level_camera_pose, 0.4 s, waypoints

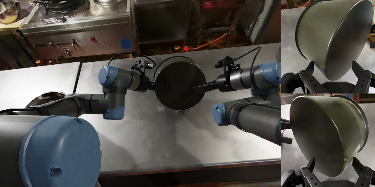R 208 655 535, -57 69 44, 79 33 52, 88. L 28 653 548, 64 69 34, 70 -33 -63, 88. Camera 827, -8 78 62, 99 10 0
R552664384443569544579533552088 L507663387564569534570467437088

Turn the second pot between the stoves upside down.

R551663388441572536578539548088 L508662391563572527570461440088
